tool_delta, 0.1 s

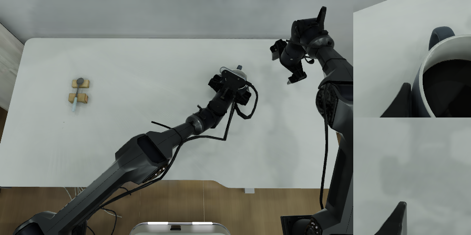R 369 744 434, 15 99 6, 38 0 -93, 96. L 207 790 405, 46 51 73, 84 1 -54, 89. Camera 853, 0 94 33, 100 0 0

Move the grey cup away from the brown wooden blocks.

R500500500500500500501 L502526499488501505459
